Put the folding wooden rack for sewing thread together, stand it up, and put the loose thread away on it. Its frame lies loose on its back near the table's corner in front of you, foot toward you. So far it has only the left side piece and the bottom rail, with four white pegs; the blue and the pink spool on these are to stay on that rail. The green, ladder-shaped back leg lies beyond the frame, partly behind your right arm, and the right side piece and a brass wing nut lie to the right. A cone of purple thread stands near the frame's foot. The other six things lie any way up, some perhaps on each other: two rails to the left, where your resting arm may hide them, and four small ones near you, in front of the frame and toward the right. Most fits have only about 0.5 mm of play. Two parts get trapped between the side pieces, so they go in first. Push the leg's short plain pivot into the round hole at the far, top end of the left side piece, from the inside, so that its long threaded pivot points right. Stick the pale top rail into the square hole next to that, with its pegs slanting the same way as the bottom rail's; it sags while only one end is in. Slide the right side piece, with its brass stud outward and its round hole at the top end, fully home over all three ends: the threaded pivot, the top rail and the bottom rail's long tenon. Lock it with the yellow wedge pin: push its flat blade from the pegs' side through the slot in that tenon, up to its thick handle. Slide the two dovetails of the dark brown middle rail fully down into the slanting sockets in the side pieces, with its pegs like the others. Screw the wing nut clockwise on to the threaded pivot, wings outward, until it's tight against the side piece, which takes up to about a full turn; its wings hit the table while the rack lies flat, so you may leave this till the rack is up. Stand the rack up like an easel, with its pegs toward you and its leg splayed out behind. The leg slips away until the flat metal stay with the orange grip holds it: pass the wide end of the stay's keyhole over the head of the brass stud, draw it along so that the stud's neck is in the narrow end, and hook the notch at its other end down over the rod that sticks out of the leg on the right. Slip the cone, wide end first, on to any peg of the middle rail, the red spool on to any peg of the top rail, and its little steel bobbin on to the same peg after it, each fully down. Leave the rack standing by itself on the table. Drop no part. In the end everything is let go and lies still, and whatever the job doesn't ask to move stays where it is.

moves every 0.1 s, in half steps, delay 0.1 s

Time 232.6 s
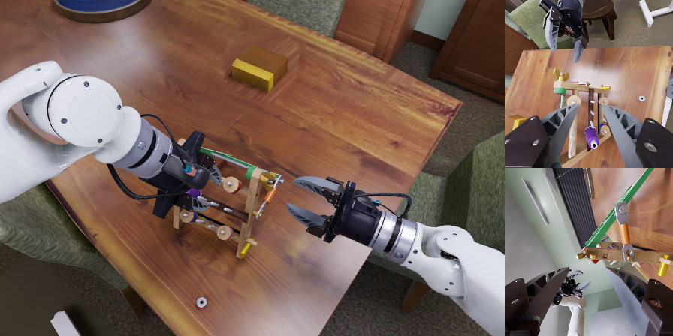C554 R518645342411499545486596475057e608608243 L483637335547587513458535416035e384588282

L499496504
L499496504
L499498504
L499498504
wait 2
L501514496501502504500e501500504
L497558484501510515500e509502514
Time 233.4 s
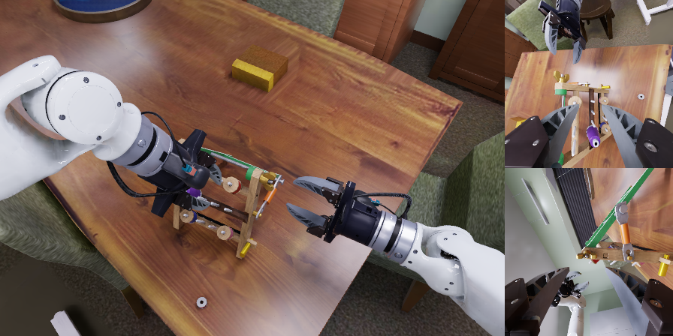C554 R518645342411499545486596475057e608608243 L483636335546588514456536417035e385588283

L492614463499524530500e518506530
L486656437497536541500e528510541
L478672413493546544500e534514548
L471668398493552544500e536520547
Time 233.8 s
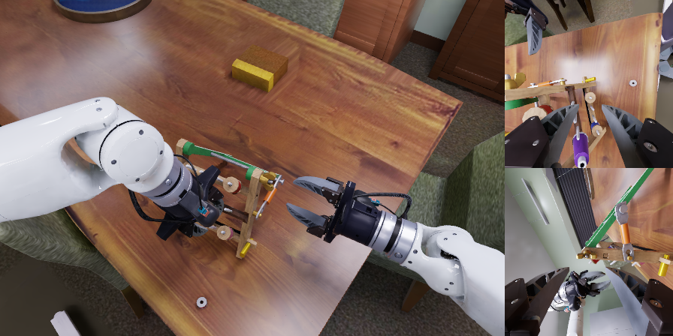C554 R518645342411499545486596475057e608608243 L481655331531594510439528425035e388589287

L465650392494554540500e538524545
L468622395495552531500e535524537
L473590412495542523500e528520529
L483554440494526515500e519514519
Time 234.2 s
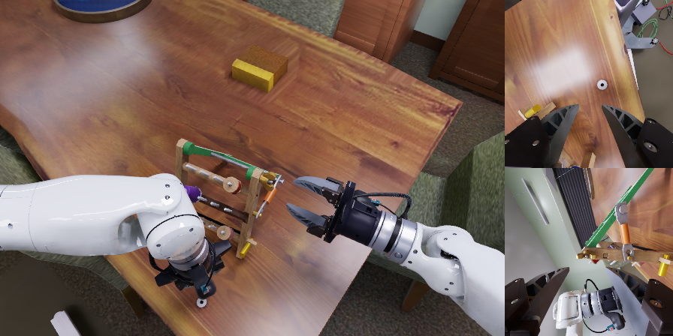C554 R518645342411499545486596475057e608608243 L474686311504600502410505456035e395593296

L491522471496510508500e509508508
L496506489
L500502494
L501500496
